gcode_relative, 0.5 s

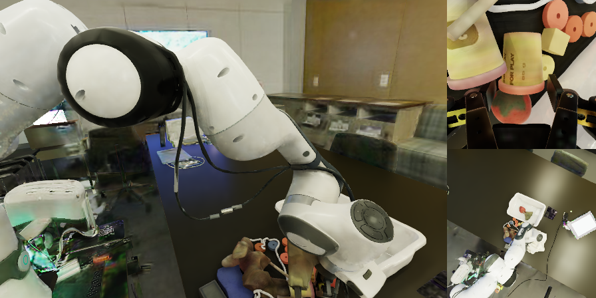R 673 -96 31, 19 47 -86, 50 71 50, 60. Camera 290 -446 557, 35 88 -31, 92 -38 -6

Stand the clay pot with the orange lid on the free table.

G91 G1 X0.0 Y0.1 Z0.5 A0.1 B-0.1 C0.1 S16.0
